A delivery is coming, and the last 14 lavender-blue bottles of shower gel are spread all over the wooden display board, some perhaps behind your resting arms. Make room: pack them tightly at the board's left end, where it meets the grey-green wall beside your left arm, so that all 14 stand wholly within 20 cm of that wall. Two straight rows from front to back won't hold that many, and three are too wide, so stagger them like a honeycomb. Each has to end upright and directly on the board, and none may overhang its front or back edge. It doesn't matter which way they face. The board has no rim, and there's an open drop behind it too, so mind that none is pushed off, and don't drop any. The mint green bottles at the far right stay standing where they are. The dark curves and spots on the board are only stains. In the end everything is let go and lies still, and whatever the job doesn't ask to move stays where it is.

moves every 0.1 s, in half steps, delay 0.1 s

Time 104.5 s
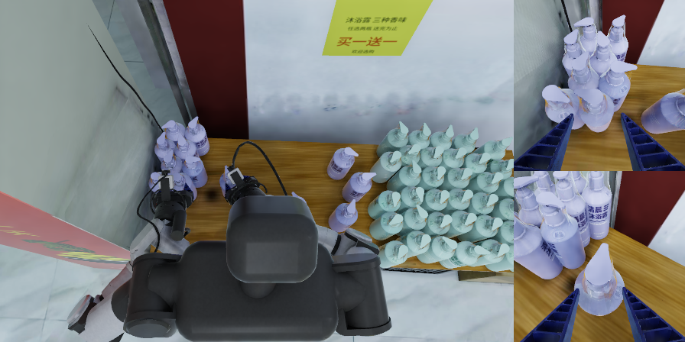C570 R478818357454562564581500559054e568770287 L433805349494562578600500507060e399757243

R516442470 L523504499500508500500
R529460464501496503500 L527504497500508500500
R542476456 L532506496500510500500
R549490454500496500500 L536506498499510497500
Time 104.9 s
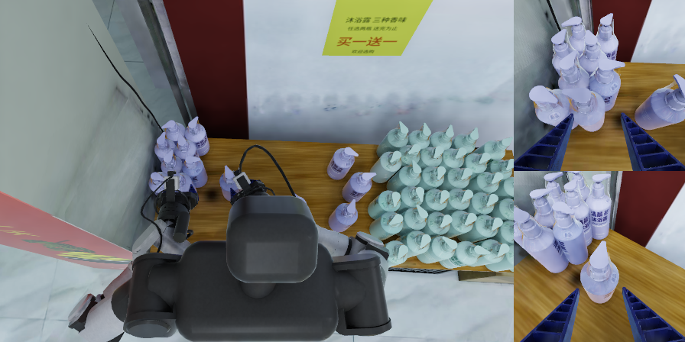C570 R483810351453562563580500560054e575769284 L437805349498562579600501502060e399757243

R545494453500494500500 L536504498499510497500
R546500454 L534506497500510500500
R545500453500496500500 L535506495500510500500
R546500451499494502500 L535506495498510499500
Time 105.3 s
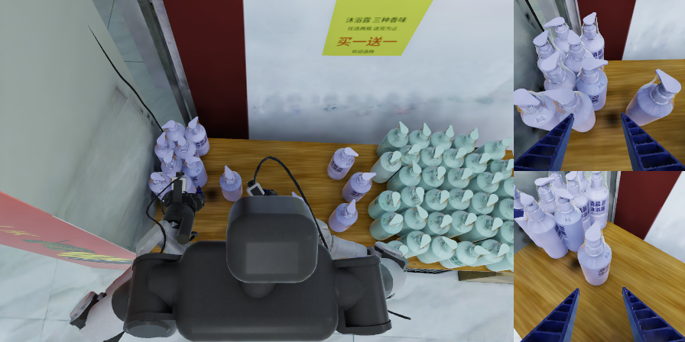C570 R493809342451562562578499562054e587766276 L443806348503562579600501495060e399758244

R546500454 L534506497499510497500
R546500454500496500505 L534506497501510498500
R546502451500496500505 L535508495500510500500
R547502453499496502500 L537506496498510499500
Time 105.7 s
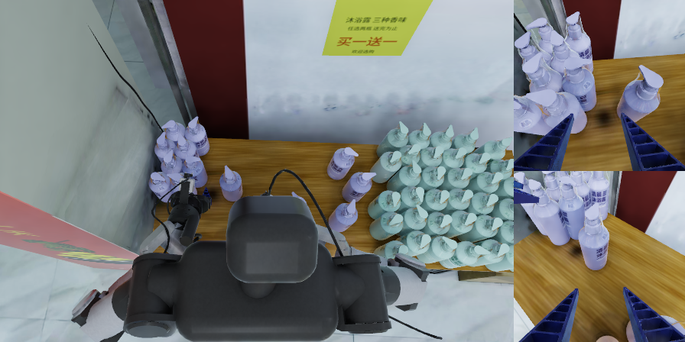C570 R503809332449561560576499565057e598760268 L450807348509562578599500488060e400759245

R547502453 L534506497498510499500
R547500457500496500500 L532506496500510500500
R546500454 L535508495501510498500e512510501
R548502455498496499500 L535506495499510497500
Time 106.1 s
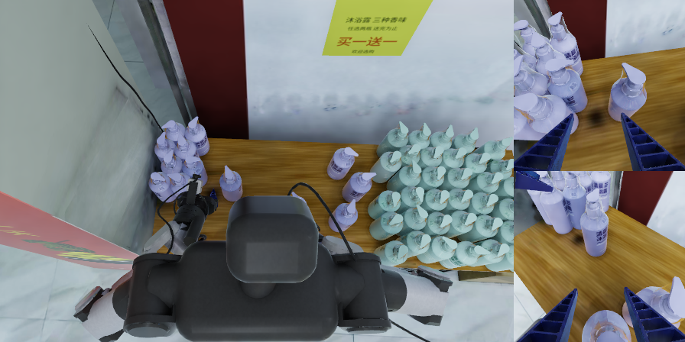C570 R514809322447561559574500567058e609748258 L457807347515561577598501480060e401760247

R549502454 L533508494498510499500
R550500456500496500505e530438450 L534506497500510500500
R546502454500496500505 L534506497500510500500
R530502474 L521504498
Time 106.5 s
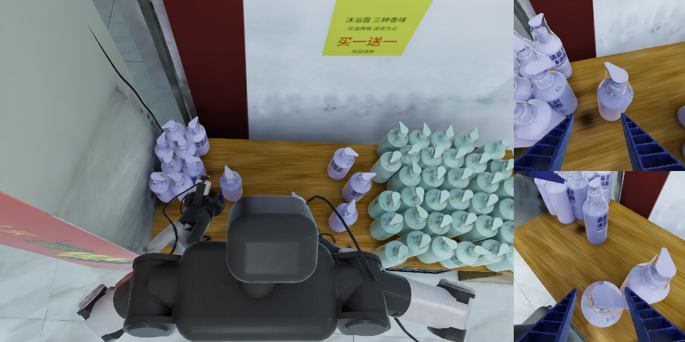C570 R523810313445561557572500569061e615737250 L462808346520562576597501474060e402762248

R525504478 L519504496499504497500
R529500476500498500500 L522504496498506499500
R531504473 L522504496500506500500
R521504483 L514504497
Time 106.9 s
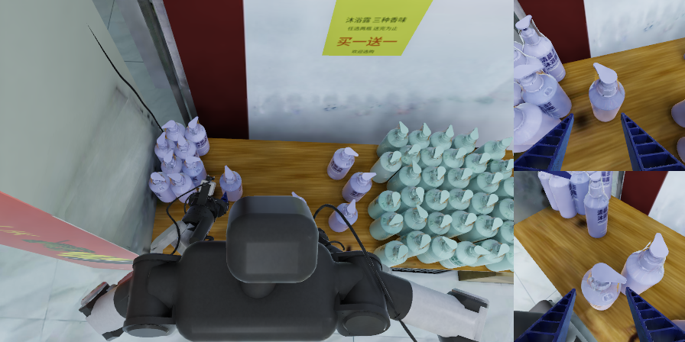C570 R529810308445561556571500570062e617730244 L466809346523562575596501471060e403762250

R516504487500498500500 L512504496498504499500
R516502487 L511502498
R518502488 L510502500
R514502490 L508504498
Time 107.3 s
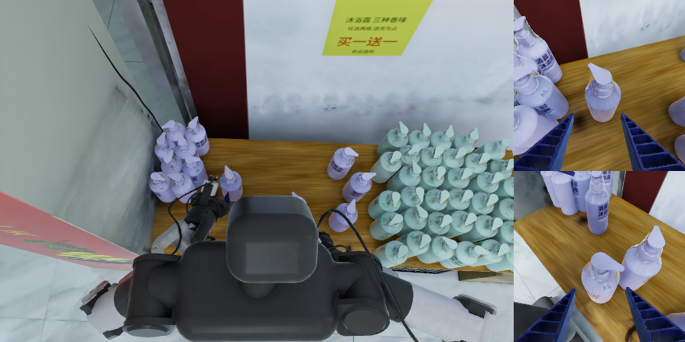C570 R532810305444561556570500571062e618725241 L468809346524562575595500469060e403763250

R510502492 L507504497500502500500
R510502492 L507504497
R510502492 L508502498500504500500
R513502492500498500500 L508502498
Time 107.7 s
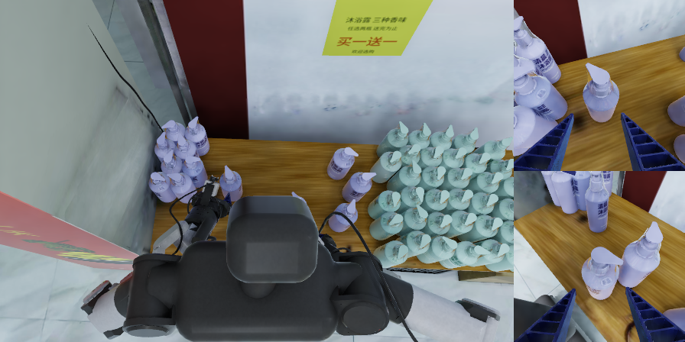C570 R534810303444561556570500571062e618723239 L469809346525562575595501468060e403763251

R508502496 L507502497
R506504499 L505502496
L504502498
L504502498
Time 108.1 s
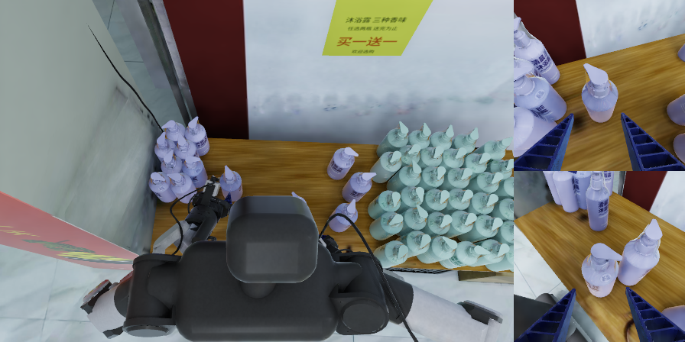C570 R535810303443561555570500572062e618722238 L469809346525562575595501467060e403763251

L504502498
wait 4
R486514513 L506516519
R472530527 L513530538
R463536535 L514536546
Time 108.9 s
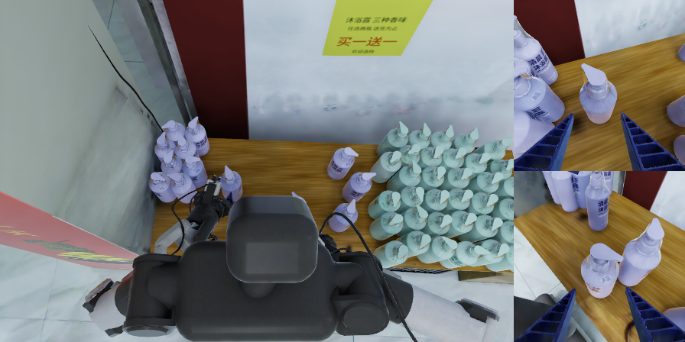C570 R533812304443561555570500572062e617725240 L471812348526562574594500467060e405764253

R463538535 L515538549
R463538535 L515540549
R463538535 L515538549
R471532528 L513532538
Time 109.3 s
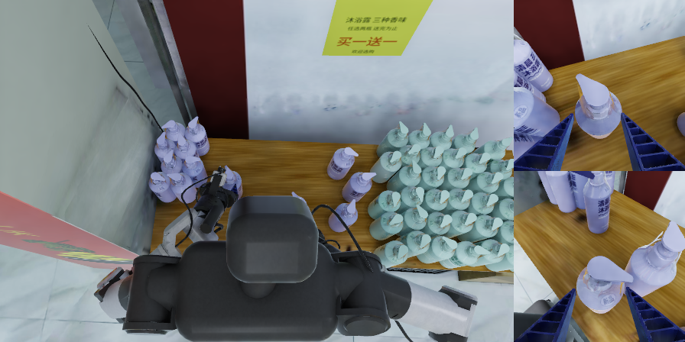C570 R526820312443561555570500572062e614738247 L474820358526562574594500467060e410768260

R477526523 L510526531
R489514512498500499460 L505514518498500499460
R498504503498500499460 L501502506498500499460
R500500500500500500460 L499498502500500500460
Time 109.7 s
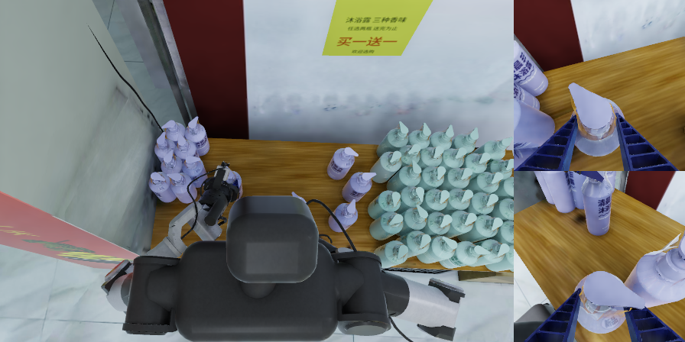C570 R522825315443562555570500572032e612745252 L476824363526562574594499467035e413770265

R498500499500500500469 L499498502502500501466
R500500500500500500469 L499498502502500501466
R500498500500500500469 L496498502500500500466
R494486501 L493486500
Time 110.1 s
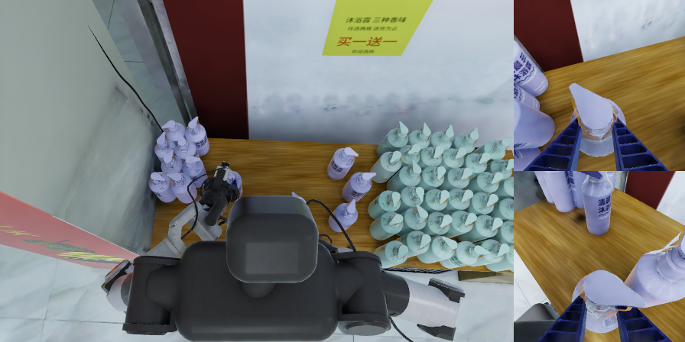C570 R522825315443562555570500572032e612745252 L476824363526562574594500467034e413770264

R489472505 L491474496502498501490
R465468519 L476468486503490499490e497500466
R443468533503500502490 L464464475504484498490
R437476542 L454478468504480498490
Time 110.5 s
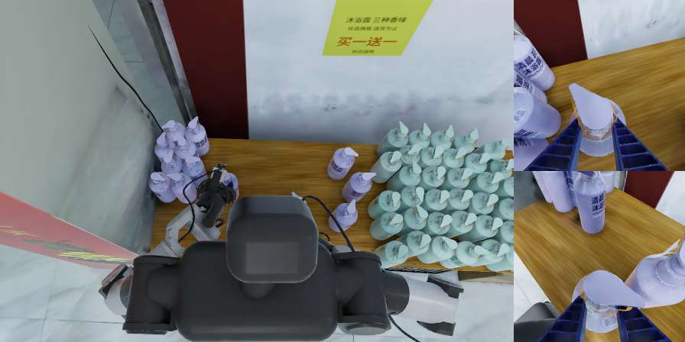C570 R519822317445564555571500571032e611746255 L471822359522563574596501472034e412769261

R438484544504502505490 L454484468504478498490
R443488548e458548532 L452488467502478497490
R445492547 L453488470502480497490
R448490554503502502490 L449488472503480499490
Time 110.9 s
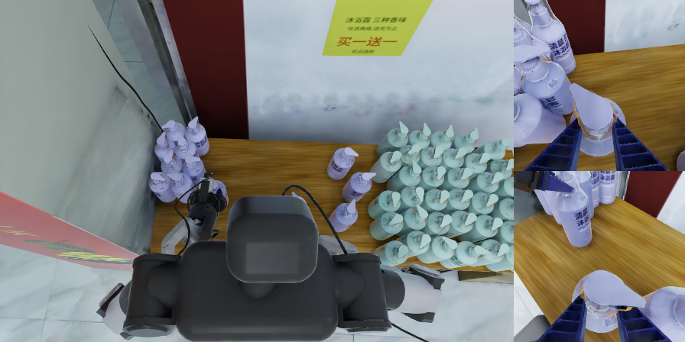C570 R506821326445563556572501570032e602757264 L459821350509563577599500489034e413768247

R448490554 L449488472503478499490
R446490550502502501490 L448488474503478499490
R449490552 L448490474504478498490
R448488554503502502490 L444490476504478498490
